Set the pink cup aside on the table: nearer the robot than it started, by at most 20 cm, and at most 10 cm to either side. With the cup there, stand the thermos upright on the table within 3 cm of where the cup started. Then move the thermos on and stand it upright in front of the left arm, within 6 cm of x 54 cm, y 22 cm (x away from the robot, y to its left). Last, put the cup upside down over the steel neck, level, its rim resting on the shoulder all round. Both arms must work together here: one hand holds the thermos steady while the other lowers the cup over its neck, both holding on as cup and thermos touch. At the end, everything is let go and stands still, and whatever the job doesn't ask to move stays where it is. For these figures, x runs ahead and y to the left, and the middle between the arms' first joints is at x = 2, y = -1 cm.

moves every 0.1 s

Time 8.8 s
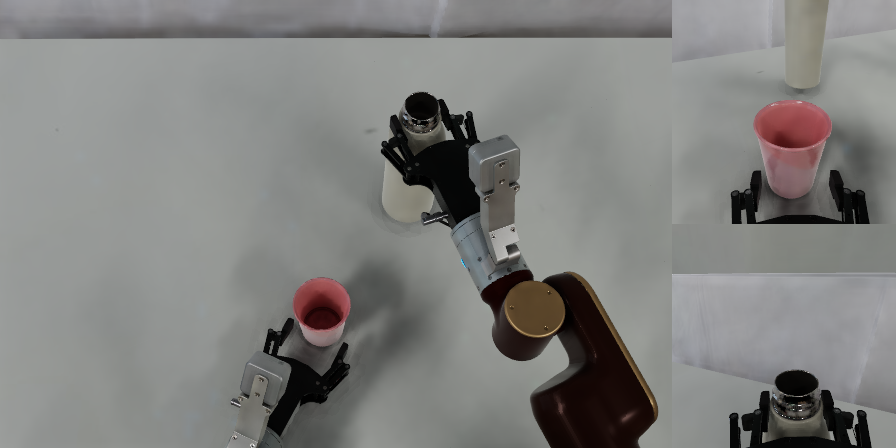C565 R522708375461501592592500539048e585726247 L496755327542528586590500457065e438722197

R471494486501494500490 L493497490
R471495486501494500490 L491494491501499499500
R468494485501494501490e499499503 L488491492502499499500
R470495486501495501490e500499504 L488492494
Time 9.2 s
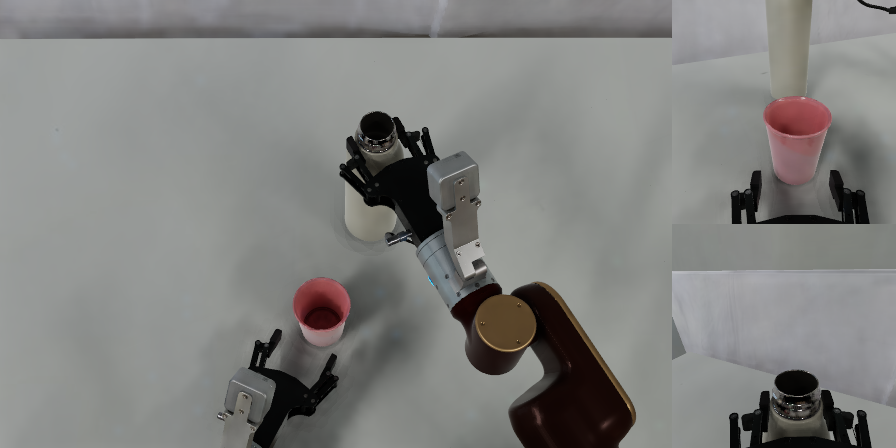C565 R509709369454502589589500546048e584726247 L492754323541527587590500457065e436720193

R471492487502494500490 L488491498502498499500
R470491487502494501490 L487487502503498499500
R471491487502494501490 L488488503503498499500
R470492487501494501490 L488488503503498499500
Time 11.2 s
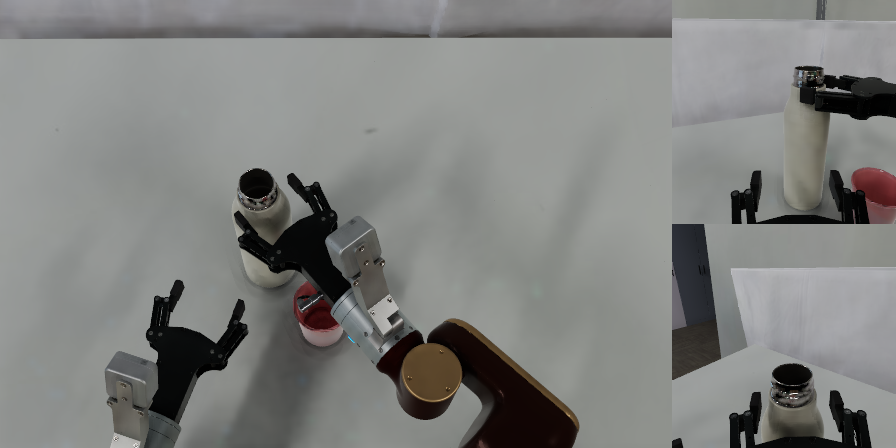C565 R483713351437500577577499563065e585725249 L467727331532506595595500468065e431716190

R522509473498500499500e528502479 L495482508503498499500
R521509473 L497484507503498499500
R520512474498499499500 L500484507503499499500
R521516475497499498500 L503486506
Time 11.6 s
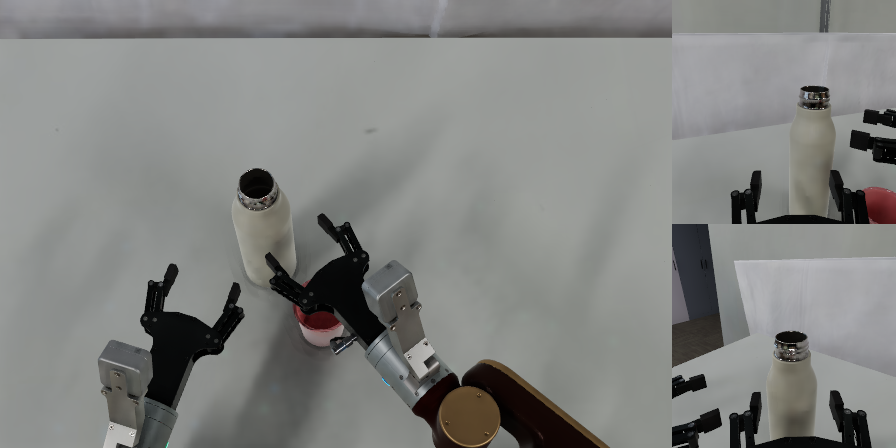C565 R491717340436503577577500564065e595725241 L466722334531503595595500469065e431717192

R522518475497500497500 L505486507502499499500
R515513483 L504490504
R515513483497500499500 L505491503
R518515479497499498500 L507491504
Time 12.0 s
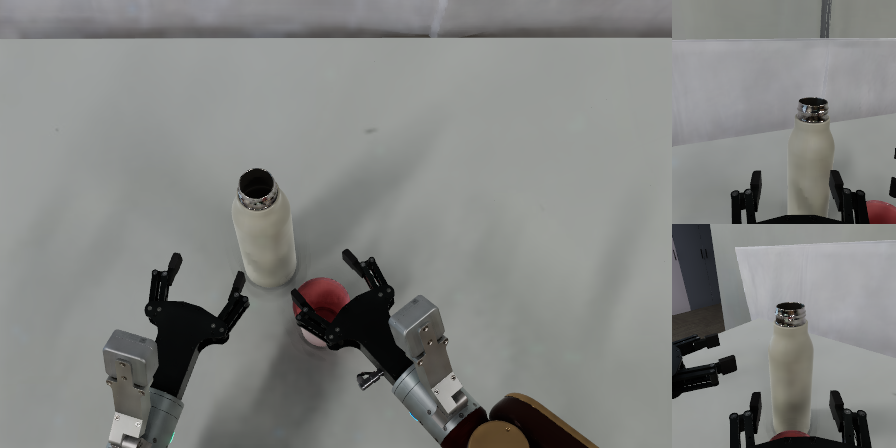C565 R498723332435507576576500565065e603724234 L468719335530502595595500470065e432718194

R522519475497500497500 L509490505501499499500
R515513483 L506493504
R512518486497500498500 L506494503
R514524485496500497500 L507493503
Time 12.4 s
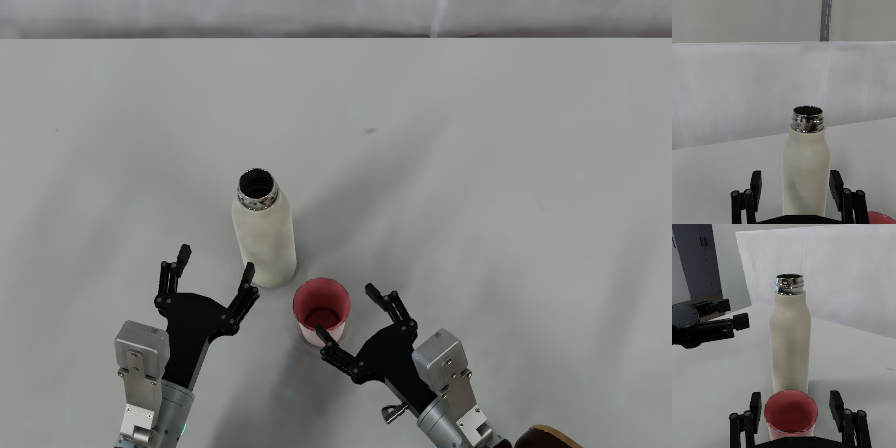C565 R504730325436512576576500565065e609721227 L471717337529501596596500471065e433720196

R516530482495499496500 L508492503
R510519488497499498500 L505494502
R505521494497500497500e500500491 L505495502
R502525497496500497500e496503494 L505496502
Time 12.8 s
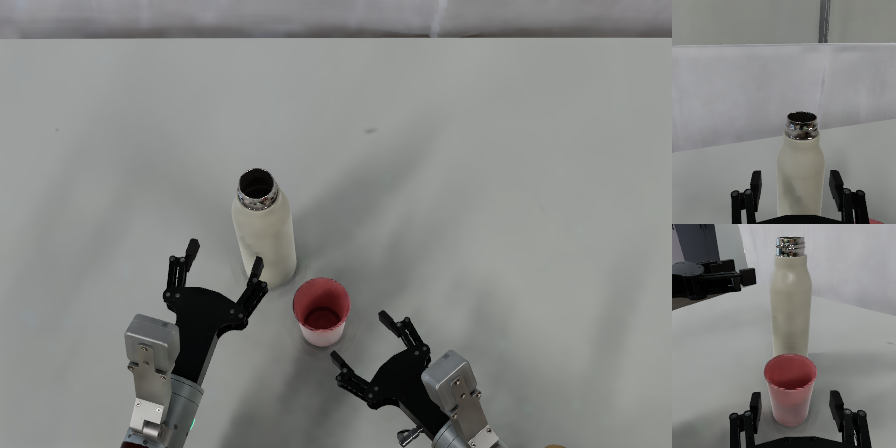C565 R507739321435519574575499566065e613720224 L473715338530501596596500470065e433721197

R503526498496501497500 L505495502
R503521499497501497500 L504496502
R500515498498500498500 L503496501
R500513498498500499500 L503496501
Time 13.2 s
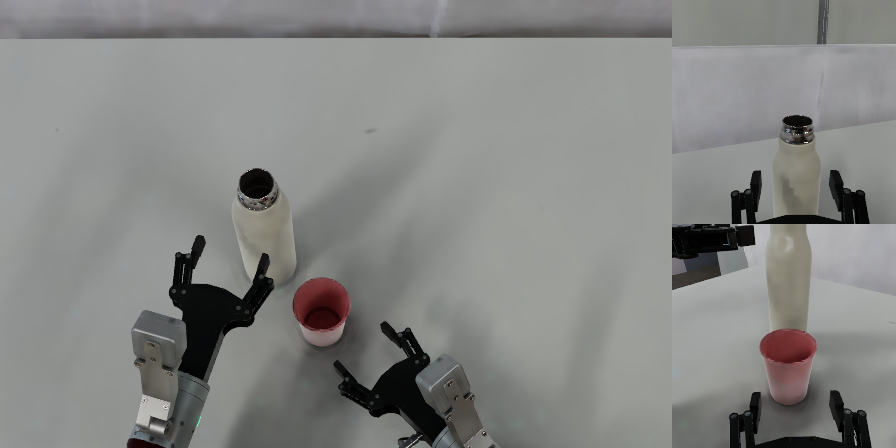C565 R508747321437524574576499565065e612720223 L475715339530501596596500470065e434721198

R500511499 L503496501
R499510499498500499500 L502496501
R499509499 L502497501
R499508499499500499500 L502497501
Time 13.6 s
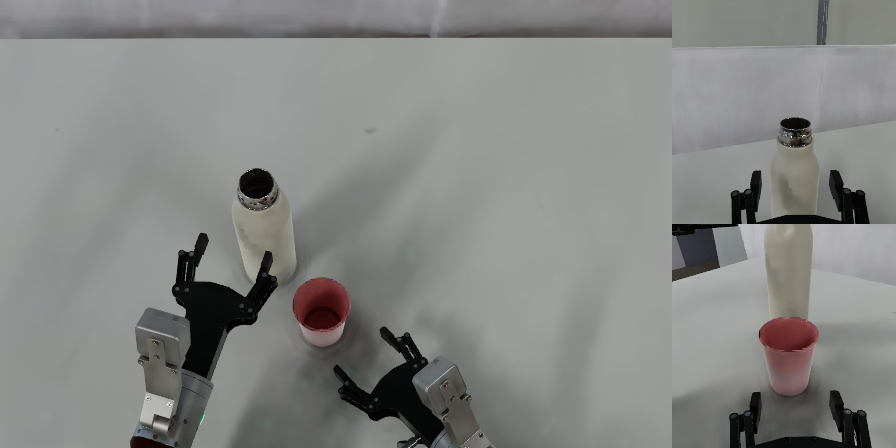C565 R508750320437526573576500565065e611721223 L475714339530501596596500470065e434722199

R500508500 L502497501
R499507500499500499500 L502497500
R499504500 L501497500
L500498500
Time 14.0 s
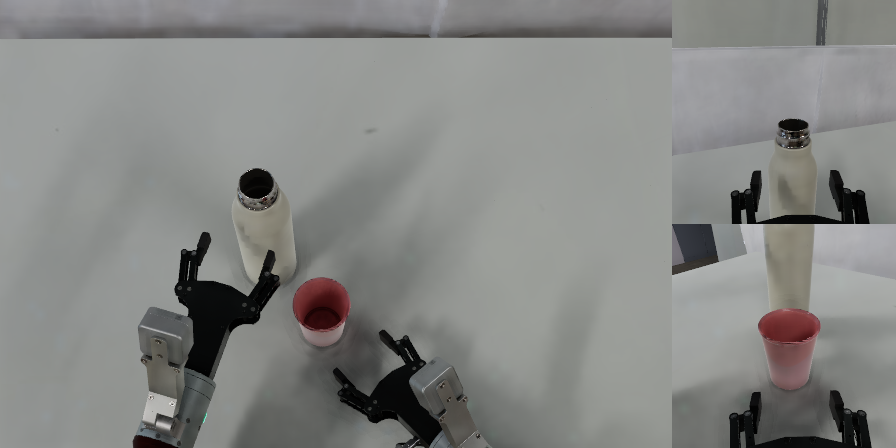C565 R508753320437527573576500565065e610721223 L476714339530501596596500470065e435722200

hold
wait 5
R493503508 L503499510
R485507515 L506500520
R479506521 L510502528
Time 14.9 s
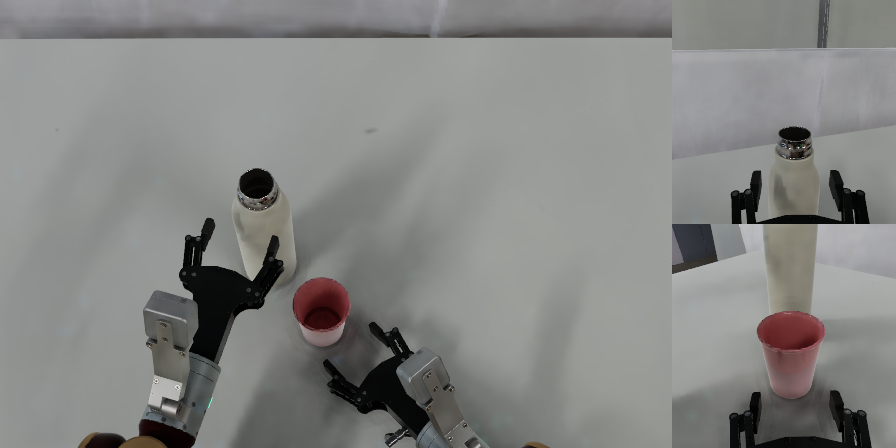C565 R504755324438528573576500565065e606723226 L477713344529500596596500471065e436724204

R479505522 L510502529
R483503519 L508501524
R486502516 L506501519
R488500514 L506502516
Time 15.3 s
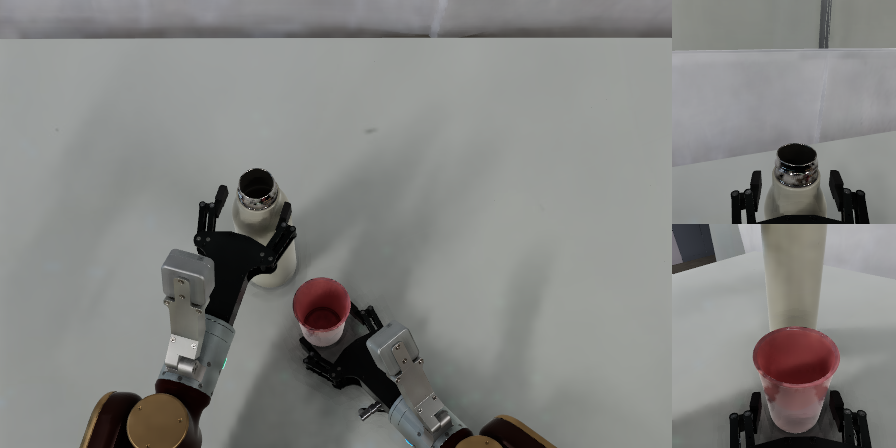C565 R497756331438527573576500565065e599726232 L480713353529500596596500471065e439728214

R491499510 L504502512
R496500505500500500478 L502502506500500500467
R499500501500499500478 L501503502500500500467
R500500500500499500487 L501503500500500500479
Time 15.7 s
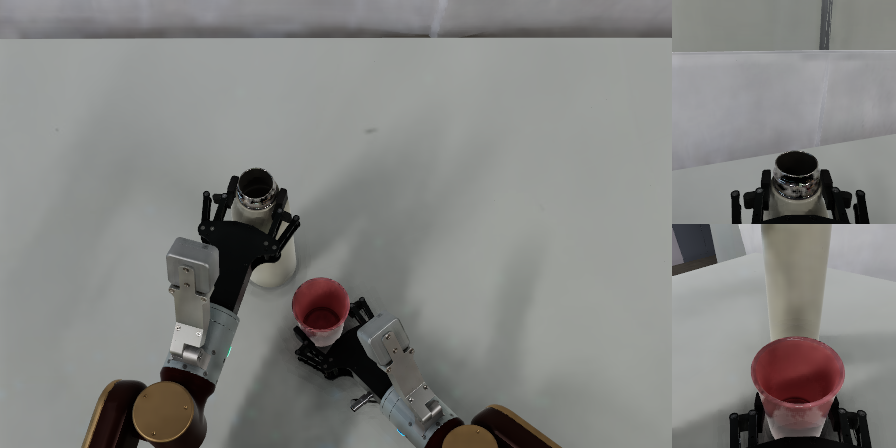C565 R495756333437527573576500565057e597726234 L481712356529499596596500471047e440728217

R501500500500500500487 L501503500500500501486
R501500500500500500487 L501503500499500501486
L500503500499500500486
R501489500 L499492500
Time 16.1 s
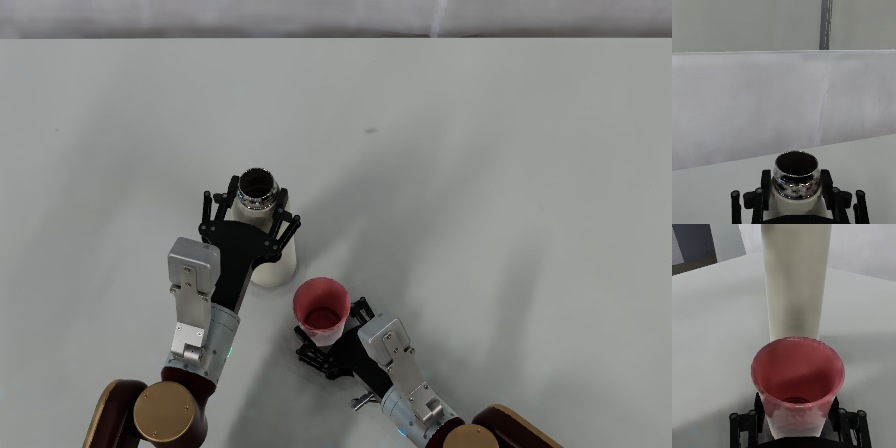C565 R496756333437527573576500566057e597726234 L481712356529499596596500471048e440728217

R500478500 L497481500
R500481501 L497482500
R501491502 L498484501503500500490
R502499501 L499490500
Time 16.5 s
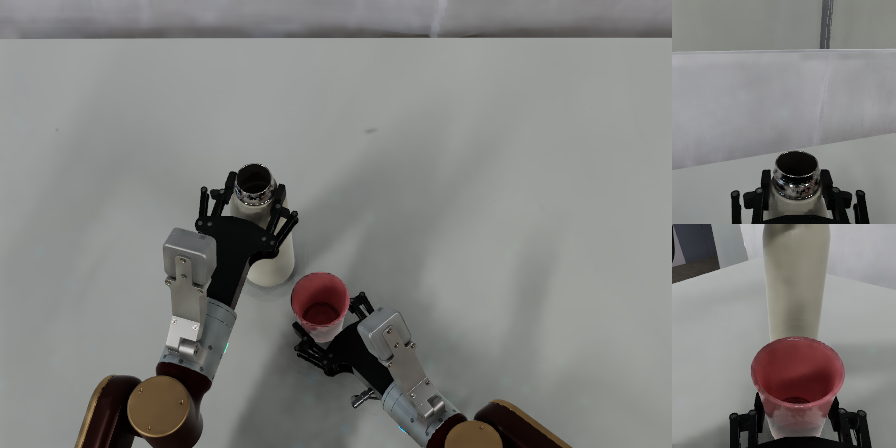C565 R495750333437528572575500566057e598726234 L481710356529502596596499471048e439728218

R501499501 L499491500
L499491500
L499491500
L500493500
L500496500
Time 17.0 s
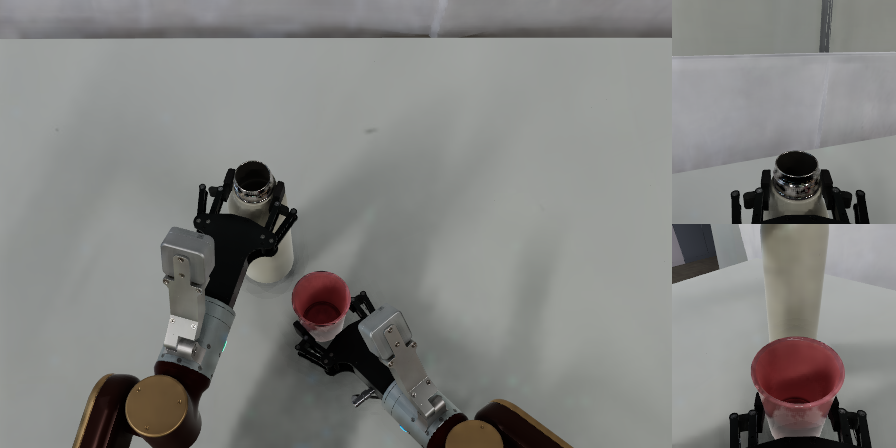C565 R496750333437527573575500566057e598726234 L480708356529501596596500471048e439728218

L500498500
hold
hold
R500496500504499497490 L495499500500501500490
R500492500508497493490 L489499501500502500490
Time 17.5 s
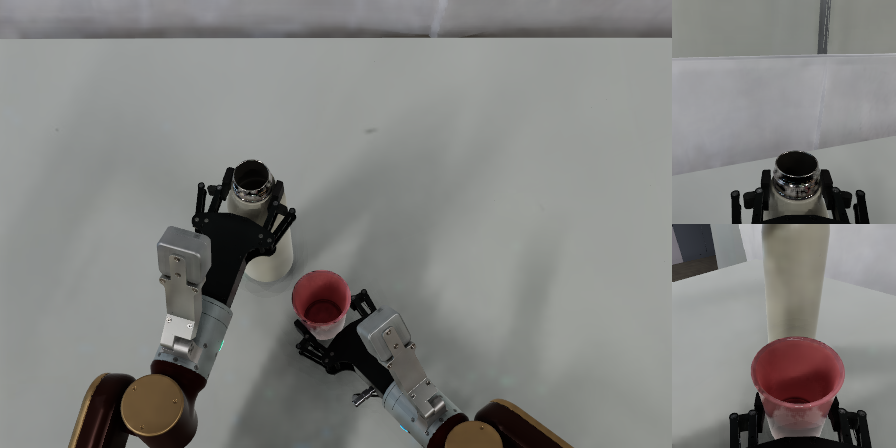C565 R496750333437527573575497566057e598726235 L480708356530500595595499470048e438728218

R499490499512495490490 L481499502500503500490
R499489500514494489490 L478502502500504500490
R499488499514494489490 L471503502500505501490
R499486499515494488490 L468503502499505501490
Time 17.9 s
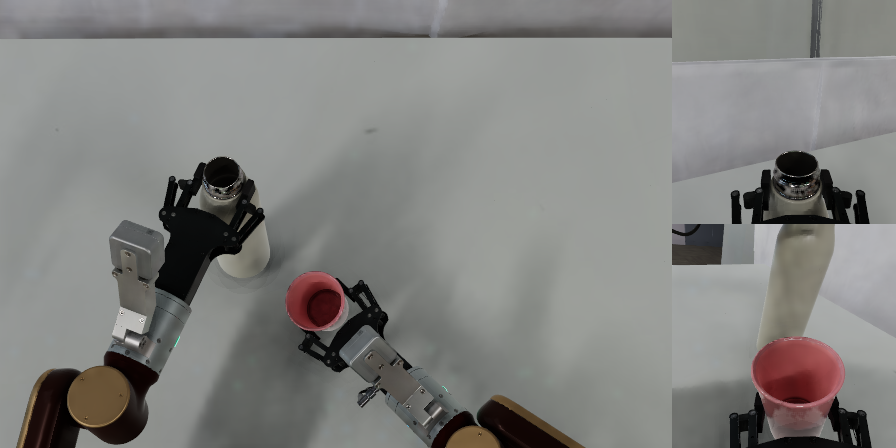C565 R496744333436522573567470568057e603723239 L471706356539499592592500461048e431725218

R499485499515495488490 L467506503499504501490
R499485499515495489490 L471509502499504500490
R498484499515495489490 L479515502499503500490
R499484499515495488490 L486518502
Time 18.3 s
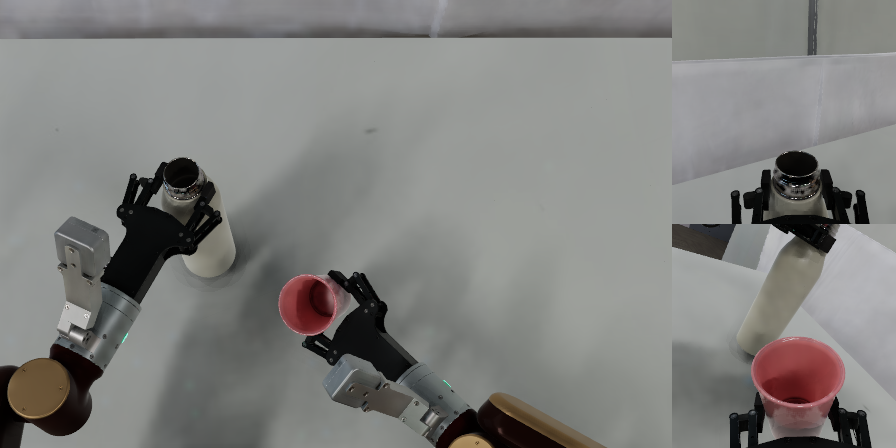C565 R496738333434517573555444562057e606720243 L462709356544499590590500456048e426723218

R499483499515496488490 L494518501
R499483499514496488490 L497514500
R499483499514496489490 L499509500
R499483500515496489490 L500506500
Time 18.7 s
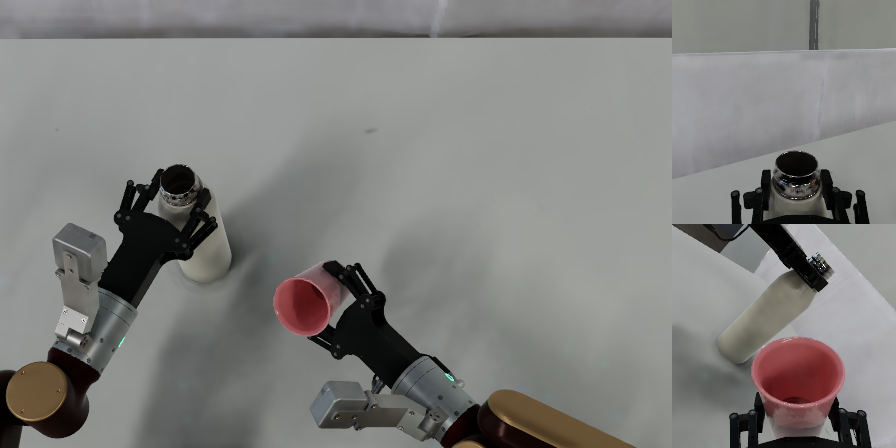C565 R496731333433513573543426552057e609717247 L460712357544499590590500456048e426723218

R499484499515497488490 L500504500499500500520
R499484499515497488490 L500504500499500500520
R498484499515497488490 L500505500499500500515
R498484500515497488490 L500507499
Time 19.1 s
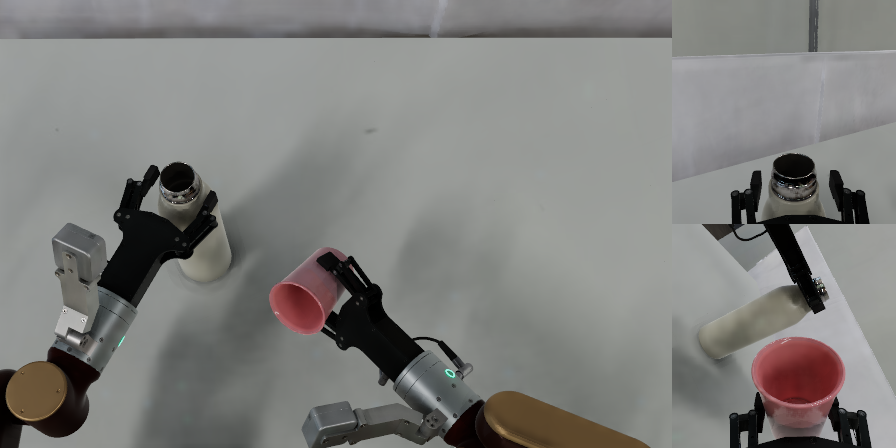C565 R496725334432508573527410535057e612713252 L461711357544499590590501456065e426723218

R497484500515497489490 L496508491
R497484500515498489490e502493509 L492508482
R497485500515498488490 L490517481
R496485500514498489490 L490528482
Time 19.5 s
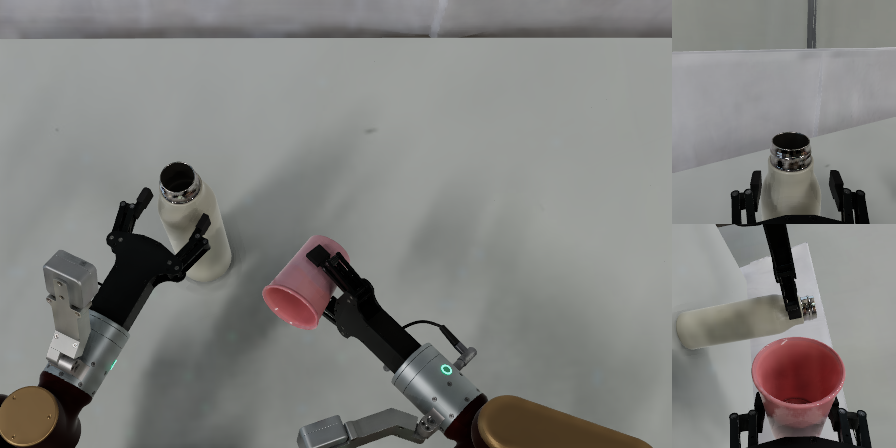C565 R494717334431502572508401511057e613709256 L458716351544499590590501456065e426722212

R498491501509499493490 L493525489
R497491501510499493490 L496527497
R496489501513499490490 L499532502
R497492501508500493490 L501527501
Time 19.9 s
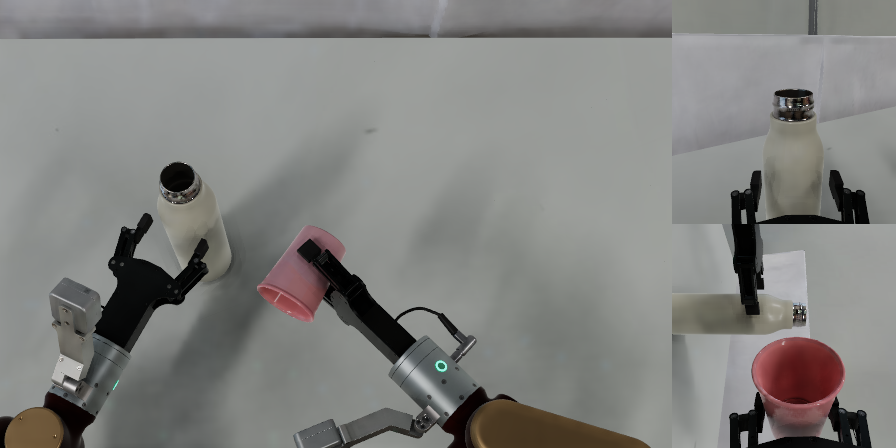C565 R493712334430499572497400496057e613706260 L457727349544499590590501456065e427722210

R497491501509500493490 L501519501
R494487501514499490490 L501517502
R493485502516499489490 L501514501
R493485502515500489490 L501506500
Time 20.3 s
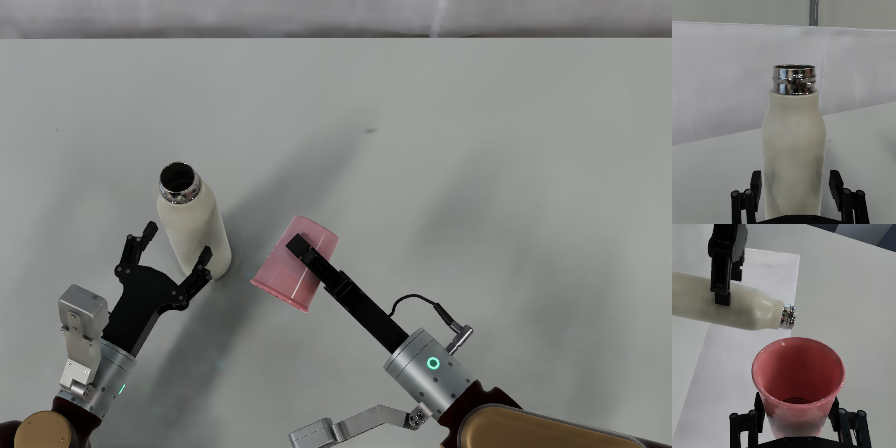C565 R491707335430495571484404477057e613703265 L457732350544500590590500456065e428723211

R492487503515500489490
R490485503516500489490
R491487504515501489490
R490487503515501489490e493493512
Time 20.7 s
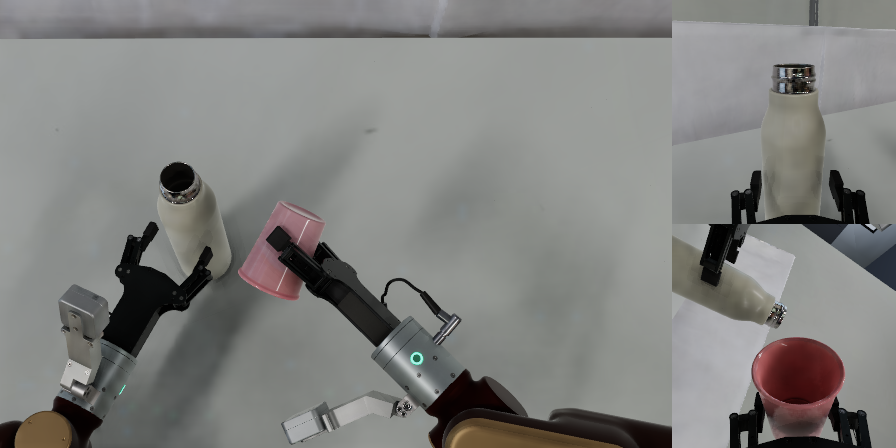C565 R488701336429490570469416456057e611698270 L457732350544500590590500456065e428723211

R489488504516501489490e492493511
R489489504515501489490
R489490505515501489490
R488489504516502489490
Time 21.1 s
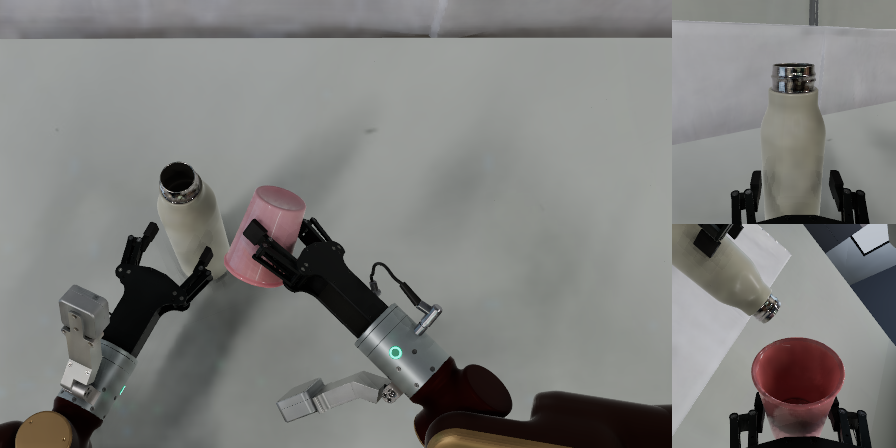C565 R483696338429485568456434439057e607695275 L457732350544500590590500456065e428723211

R489491505516502489490
R489492504516502490490
R490494505516503489490
R489495504515503489490
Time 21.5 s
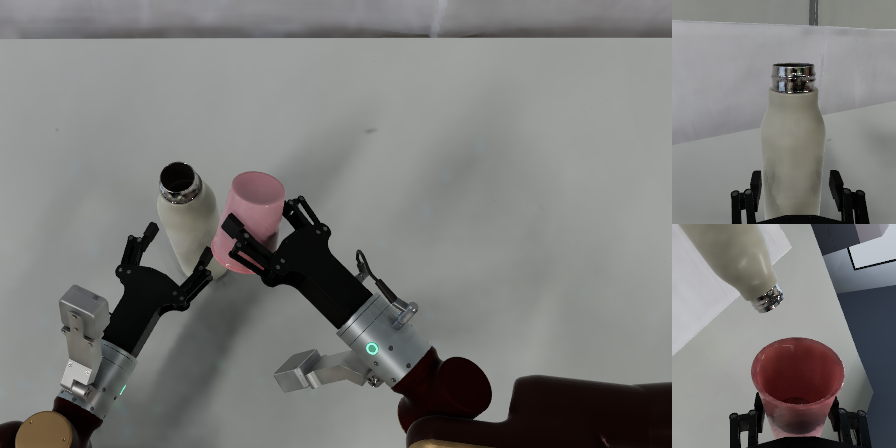C565 R479692339429480567445457428057e603691280 L457733350544500590590500456065e428723211

R490495504515503489490
R492497503514503491490
R495499503509502494490
R495500503509502493490
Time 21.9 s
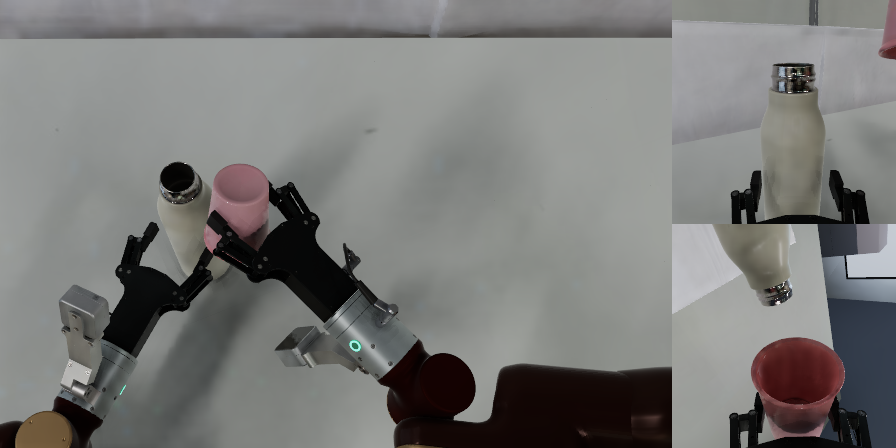C565 R477690340429476566439475425057e600689283 L457733350544500590590500456065e428723211

R494498503512503491490
R495499502509502494490e495500502
R496499502509502494490e495501501
R496499503511504493490
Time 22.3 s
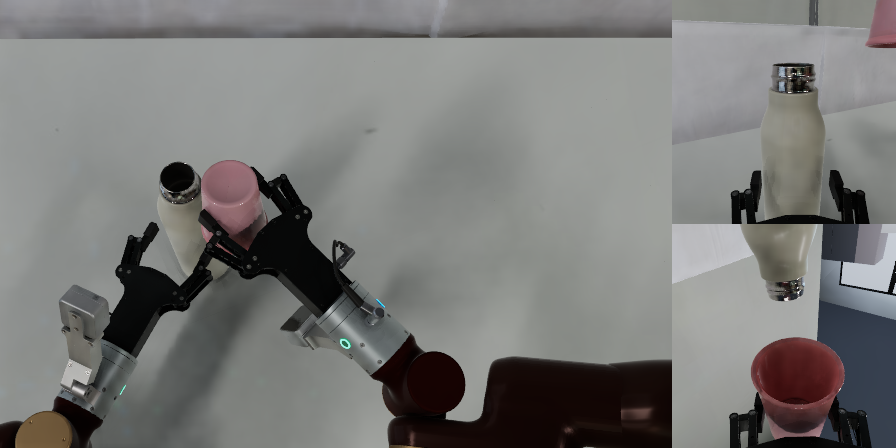C565 R474689341428473564434495425057e597688284 L457733350544500590590500456065e428723211

R497500502507502495490
R499502501
R501502501
R501502501
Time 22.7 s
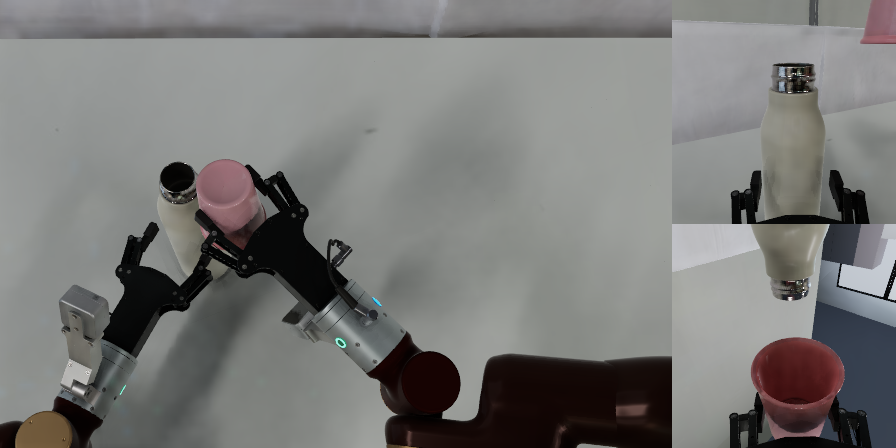C565 R474689341428472564434500425057e596687285 L457733350544500590590500456065e428723211

R501502501
R501502501
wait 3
R493500507 L503500507
R487500513 L505501514
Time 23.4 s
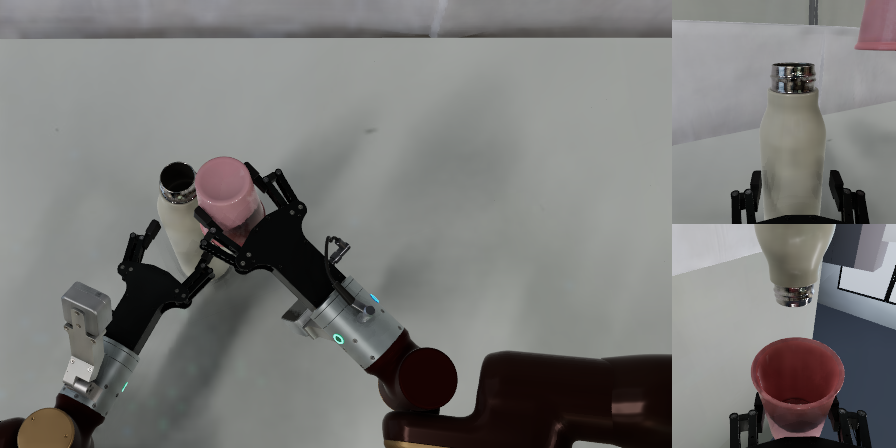C565 R472690343428473564433501425057e595687285 L458733351544500590590500456065e429723212

R478498518 L503500511500500500489
R477497520 L501500504500500500489
R482496515 L500500501499500500492
R486497513 L500501500499500500493
